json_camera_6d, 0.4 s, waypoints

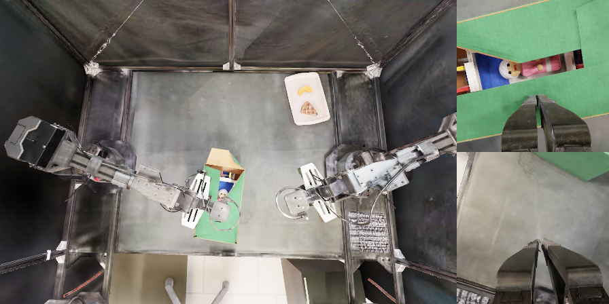R 203 130 746, -31 31 90, -35 -91 20, 0. L -61 159 813, 34 25 91, -30 94 -15, 0. Camera 987, -1 -21 -98
{"right": {"position": [0.203, 0.130, 0.746], "rotation": [-0.883, 0.258, -0.391, -0.355, -0.913, 0.199], "gripper": 0.000}, "left": {"position": [-0.061, 0.159, 0.813], "rotation": [0.891, 0.225, -0.394, -0.304, 0.941, -0.151], "gripper": 0.000}}

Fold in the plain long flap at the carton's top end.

{"right": {"position": [0.203, 0.130, 0.746], "rotation": [-0.883, 0.258, -0.391, -0.355, -0.913, 0.199], "gripper": 0.000}, "left": {"position": [-0.067, 0.147, 0.770], "rotation": [0.899, 0.232, -0.372, -0.306, 0.940, -0.153], "gripper": 0.000}}
